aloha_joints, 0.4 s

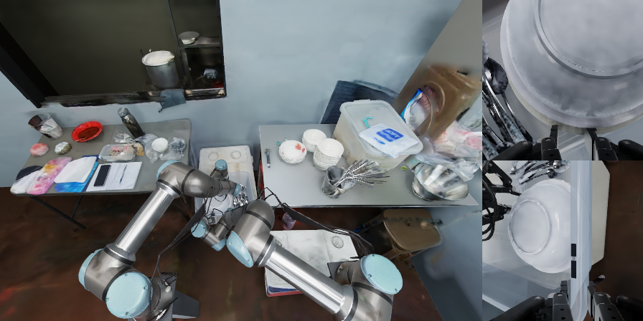R joints 144 -8 68 -176 -116 -47, 462 264 -280, 58 5 -81, -81 -7 -58, 23. L joints 59 -7 63 -147 -91 -9, 701 129 -364, 1 -1 -100, 38 92 -1, 34. Camera -97 50 971, 62 -3 -78, -7 -100 -1
[1.028, -0.119, 1.107, -2.570, -1.586, -0.148, 0.39, 2.512, -0.135, 1.185, -3.067, -2.027, -0.816, 0.26]

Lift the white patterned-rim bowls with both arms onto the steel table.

[0.962, -0.135, 1.114, -2.490, -1.407, -0.218, 0.39, 2.510, -0.136, 1.187, -3.065, -2.030, -0.815, 0.00]
